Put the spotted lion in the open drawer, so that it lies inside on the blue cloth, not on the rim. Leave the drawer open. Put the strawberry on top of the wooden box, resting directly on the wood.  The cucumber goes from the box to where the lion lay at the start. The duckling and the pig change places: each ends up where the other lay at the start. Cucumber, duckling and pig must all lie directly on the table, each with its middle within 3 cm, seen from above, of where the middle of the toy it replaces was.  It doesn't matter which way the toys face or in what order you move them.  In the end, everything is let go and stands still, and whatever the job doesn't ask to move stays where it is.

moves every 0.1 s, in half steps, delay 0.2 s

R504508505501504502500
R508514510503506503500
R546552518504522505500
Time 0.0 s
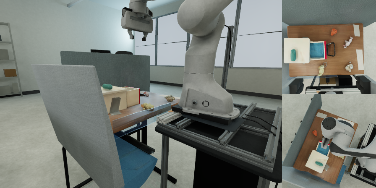C512 R497472452500600500569500572078e581387374

R583590524502538504500
R636628531497556493500
R671646532492568481500
R687652534481574475500
R685654535472576475500
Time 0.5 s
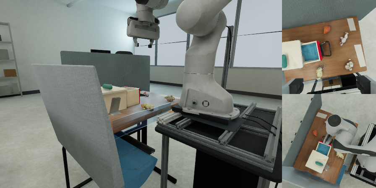C512 R507484457500600499582501558078e579387373

R659656535472566483500
R635660536473558492500
R590664526481538497500
R559666517488522496500
R529656508497508497500
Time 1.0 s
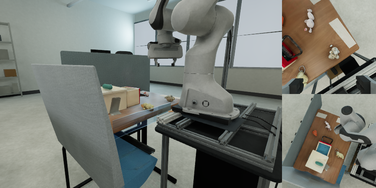C512 R538510462504599485598499518078e566383385

R512644502504504498500
R506610493502500499500
R503578486
R497544488
R495518498
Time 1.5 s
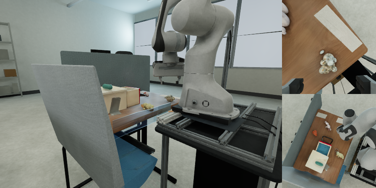C512 R544534463503599485599499510078e553384417

R493504503
R493500503
R494500500
R495502498
R495502498
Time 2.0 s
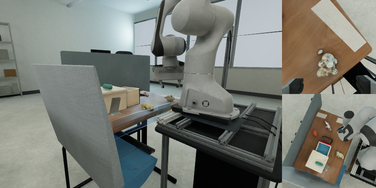C512 R544538463504599485599498511078e550386423

R496502500
hold
hold
hold
hold
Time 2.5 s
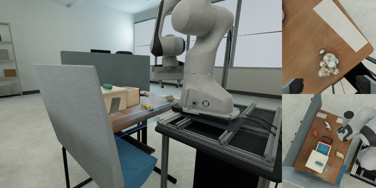C512 R543538463503599485599499511078e549386423

R502506504
R500512506504500500500
R501524508509500501500
R503536507511500500500
R507546501511500500500
R510550498511500500500
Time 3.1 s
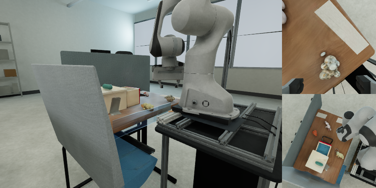C512 R542539464502599489599499511078e548388426

R514550497512500502500
R514546497514502503500
R512544497512502504500
R511542495512502504500
R507540497508500503500
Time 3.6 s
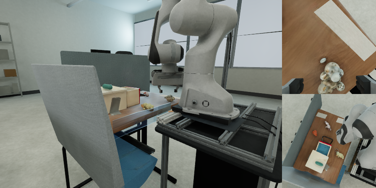C512 R542547464501600499599499511078e546394438

R503542497
R501536497
R500532500
R498524501497500503500
R499518498495500504500
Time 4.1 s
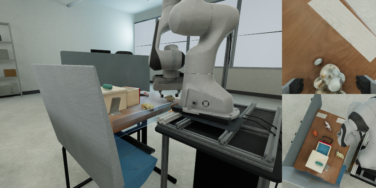C512 R543553463502600502599498511078e547400447

R498510501497500503495
R499506503498500505495
R499502503498500505495
R499502503500500504495
R499502503500500504495
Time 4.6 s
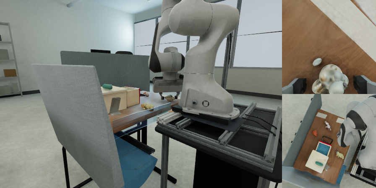C512 R543555462502600501599498511070e547403450

R499502503500500504495
R499502503500500504495
R501502502499500503495
R498502501499500503495
R497502499498500501495
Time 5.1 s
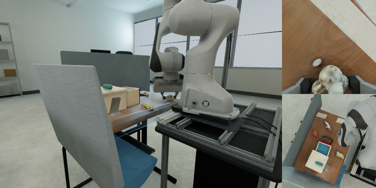C512 R544555463501600500599499511054e548403451

R496502500500500500495
R496502500500502500495
R497500499500502500495
R497500499500500500495
R499500498500500500495
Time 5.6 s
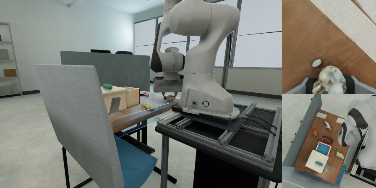C512 R543556463500600500599500511041e549403451

R500500500499500498495
R500500500499500498495
R500500500499500498495
R500490500499500498508
R500482500
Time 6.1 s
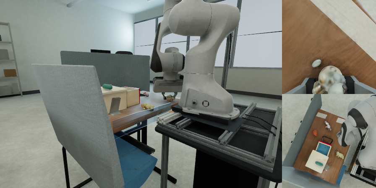C512 R543556463500600500599500511040e549403451

R502458499493500499500
R503436501488500496500
R506422504485500495500
R505414507487500495500
R499430503492500497500
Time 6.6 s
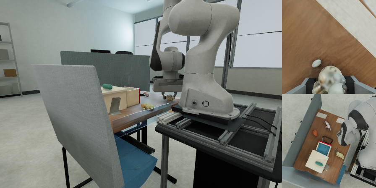C512 R543554462500600494599500511040e548400448

R497450497
R498470490
R505484485
R507490486
R506490489
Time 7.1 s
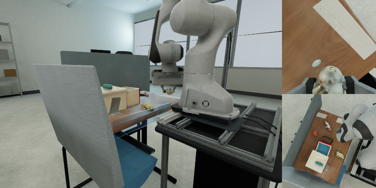C512 R542546464502599489599499513040e546392434

R503488492
R502488495
R501488497
R500492500
R500496500
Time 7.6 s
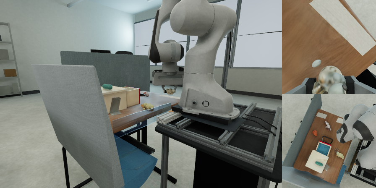C512 R543545462502599489599499510040e546391433

hold
hold
R501504502
R501504502
R501504502
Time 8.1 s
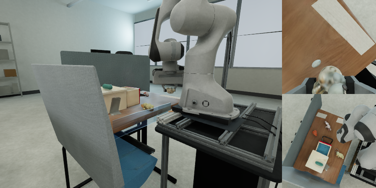C512 R543544462502599489599499511040e546390431

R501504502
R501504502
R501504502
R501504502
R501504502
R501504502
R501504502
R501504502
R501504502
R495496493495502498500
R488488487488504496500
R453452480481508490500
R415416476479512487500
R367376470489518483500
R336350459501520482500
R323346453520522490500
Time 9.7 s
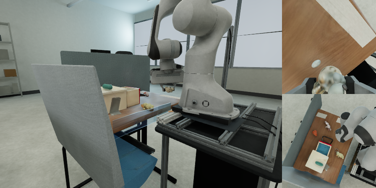C512 R539541460507597477600494507040e545388425

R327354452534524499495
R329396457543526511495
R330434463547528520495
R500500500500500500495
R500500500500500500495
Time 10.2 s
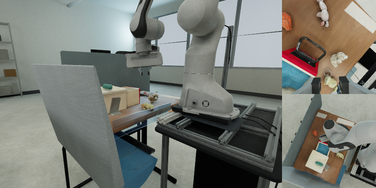C512 R500516453505599491599494489028e555381402

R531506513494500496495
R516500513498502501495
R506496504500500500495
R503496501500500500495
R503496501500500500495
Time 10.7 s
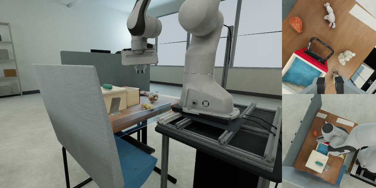C512 R500516453505599491599494489012e555381400

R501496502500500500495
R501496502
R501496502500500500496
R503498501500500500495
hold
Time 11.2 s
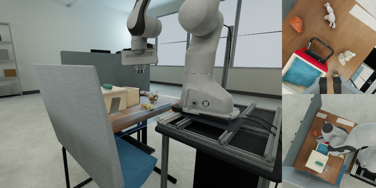C512 R500516453505599491599494489004e555381400

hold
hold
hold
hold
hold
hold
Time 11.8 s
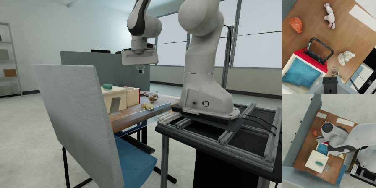C512 R500516453505599491599494489000e555381400

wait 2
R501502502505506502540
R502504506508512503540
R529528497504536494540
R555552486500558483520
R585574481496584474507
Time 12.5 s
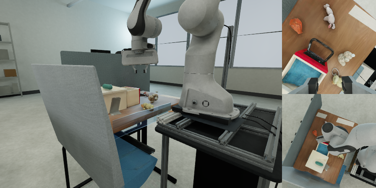C512 R500516454504600491599494486041e555381400

R600588481495600467500
R592588493499600472500
R580586504504592479500
R556568505504566483500
R541552500501544487500
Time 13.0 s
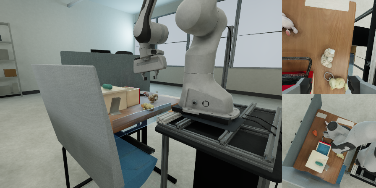C512 R515526450511598483575481437053e552382404

R523534499500522489500
R510520503502512495500
R502514506503506497500
R500510506
R500510506
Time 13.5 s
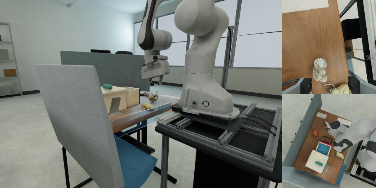C512 R521532449513597479557476422053e547383411

R500510506
R502510506
R502510504
R501508502
R498506501
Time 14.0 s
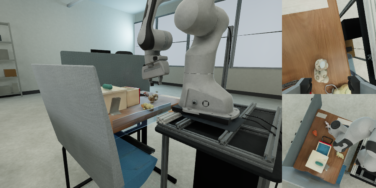C512 R522533450512597480555477420053e547383412

R496502502
R494498500
R496498500
hold
hold
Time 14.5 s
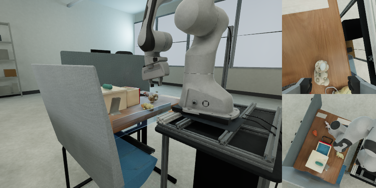C512 R522534450513597480556476420053e546384414

hold
hold
R498504505504506500500
R495510509507514501500
R493526509512524502500
R496544506514530503500
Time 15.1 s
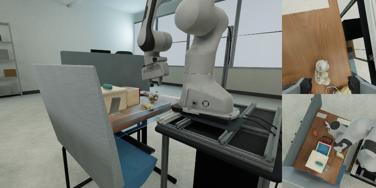C512 R521534451513597481554477419053e545384414

R500556500514528503500
R502562495512522504500
R503562492511516506500
R501558493512510508500
R501552493512508508500
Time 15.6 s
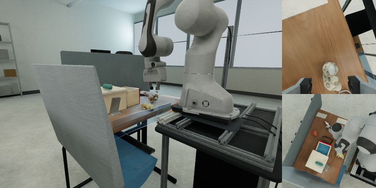C512 R520540453508599489543487411053e539387421

R505546496513506510500
R507538497510506509500
R510530498510506509500
R512522493504506505500
R513516488498504501500
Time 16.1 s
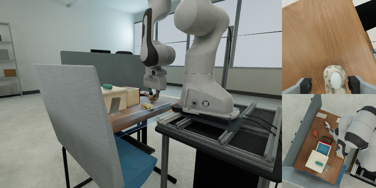C512 R519549453503600498542497409053e531395433

R511508489498504501495
R507500495498502501495
R506498500501504502495
R506498500501504502495
R506498500501504502495
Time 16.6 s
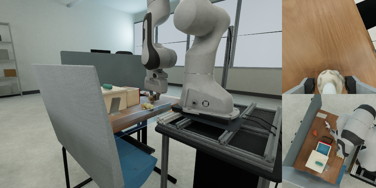C512 R520552451502600498541497409045e529398437

R506498500501504502495
R506498500500502500495
R506498500500500500495
R506498498500498500495
R504498498500498500495
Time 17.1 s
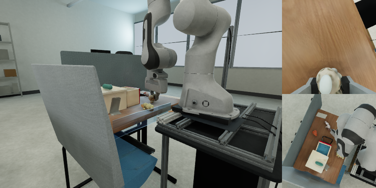C512 R521552451501600498539497408032e530398438

R502498499500498500495
R500498500500498500495
R498498501500500500495
R498498501500500500495
R500490500497500497508
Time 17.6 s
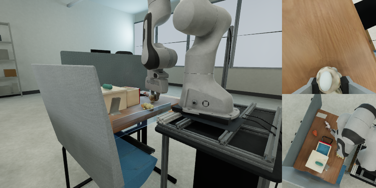C512 R521552451501600497540497408026e531398438

R500480500493500494500
R500458500485500489500
R497434503479500487500
R492424507482500488500
R489420509487500490500
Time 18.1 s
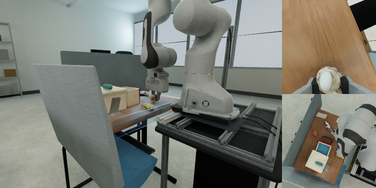C512 R522551450505600492539491409026e532396435

R488440503493498494500
R493462499
R496482495
R501494493
R501496493
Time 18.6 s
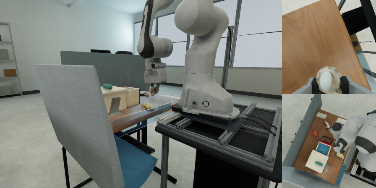C512 R521541452509599485539483410026e539387422

R502496495
R498496496
R497496499
R497496499
R498496501
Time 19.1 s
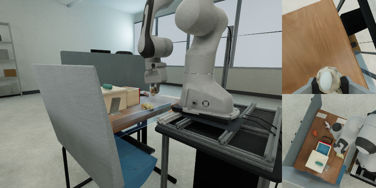C512 R521541451510598485539482410026e539387421

R499496503
R499496503
hold
hold
hold
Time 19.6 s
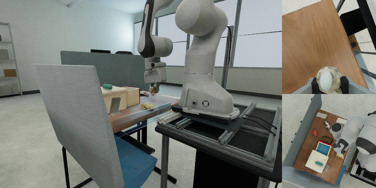C512 R521540451510598485539482410026e539387420

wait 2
R504494494495500498500
R506486489491500495500
R485450489491494495500
R463416494493490499500
R411390493496476502500
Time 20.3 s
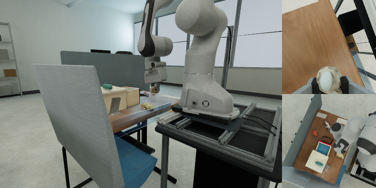C512 R522540449512598482539478411026e541386418

R370378488497464503500
R339406477485454491500
R326442469472452479500
R336504480472458483500
R349558495475466493500
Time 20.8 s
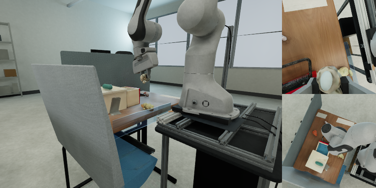C512 R505521447520596479554471421026e549382405

R391598503480480499500
R429614505483490500500
R458604504486496503500
R471584499489498505500
R477560496491500506500
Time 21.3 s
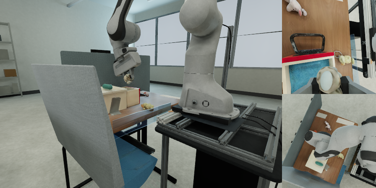C512 R486525445530592477565462434026e534386413

R481544495491500506500
R481536495491500506500
R483534494491500506500
R483532494491500506500
R483534494491500506500
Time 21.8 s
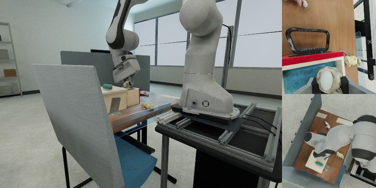C512 R485533445531592475565460435026e527390418

R483532494491500506500
R483530494491500506500
R483528494491500506524
R481526497492500507524
R481524497494500507514
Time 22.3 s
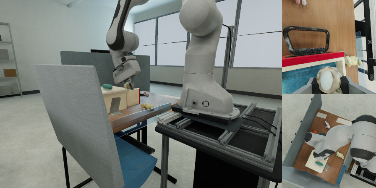C512 R486534445532591474564459435031e526391419

R481524497494500507500
R483522496493502505500
R488518496495502504500
R492510497
R497502497
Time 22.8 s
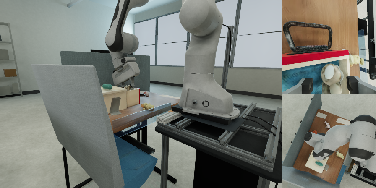C512 R484536445530591472565459436049e525392420

R499496498
R499492498
R502492499
R502492499
R504492500
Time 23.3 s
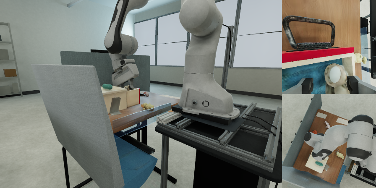C512 R483538445529591471565459436049e523393421

R504492500
R504492500
R504494500
R506496498
R507498497
R507500497
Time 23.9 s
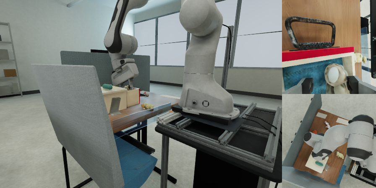C512 R483537445529592472566460436049e523393421

R506500498
hold
hold
hold
hold
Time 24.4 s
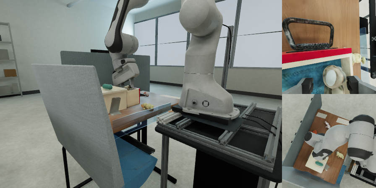C512 R484537445529591471565459436049e524392421

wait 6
R500490500498498496500
R500480500
R487444501495488498500
R473408502492478501500
R460380486487452510500
R454366467483430518500
R444390452489410531500
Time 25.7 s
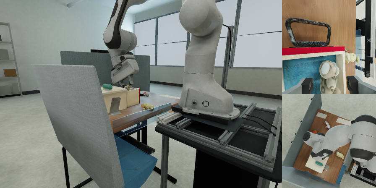C512 R481528443531590470571457445049e528390416

R434420445496400543500
R436458433503392550500
R444486426508388553500
R452500418514386550500
R457502416518384549500
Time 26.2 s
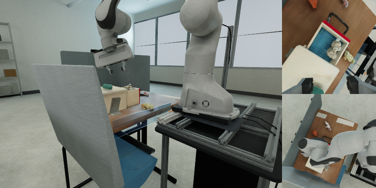C512 R468513434521597484598479501049e538384405

R463498424516392539500
R467496434515402531500
R481496454509430516500
R492498471507452506500
R498500486504472500500
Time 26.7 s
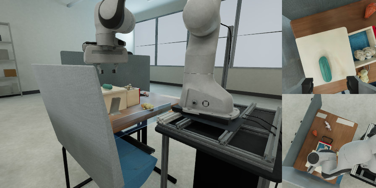C512 R461514421502600497583500556049e542383399

R498500494504484500500
R498500496504490500500
R498500496504492500500
R498500496504492500500
R497498497504492500500
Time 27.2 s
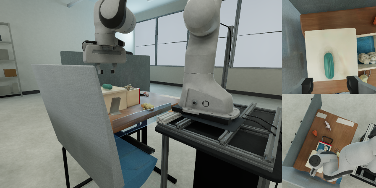C512 R461514418501600498575501567049e542382398

R497498497503494501500
hold
hold
hold
hold
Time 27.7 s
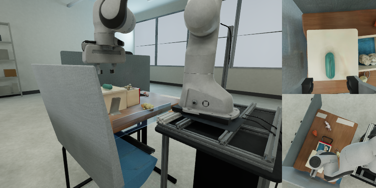C512 R461514418500600500572500569049e542382398

hold
hold
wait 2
R497506503501500502500
R493510505502500504500
R493532505
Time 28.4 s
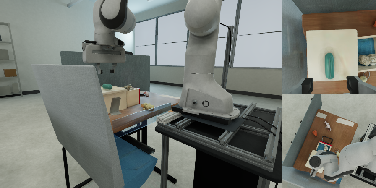C512 R461514418500600500572500569049e542382398

R493554505
R494572502
R492586501497504499500
R491586499495506498500
R489580500495506498500
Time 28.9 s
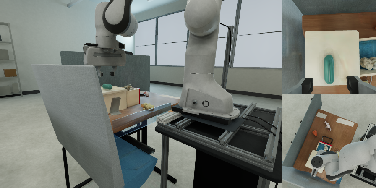C512 R461518419497600502571500571049e539383400

R492566501495504498500
R490552502496504495500
R490538502498504494500
R489528500498504494500
R487520499498504496495
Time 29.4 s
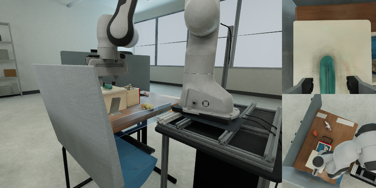C512 R463529419498600501571500570049e530386405

R487518499497504497495
R487516499497504497495
R487516501497504497495
R487516501497504497495
R487516501497504497495
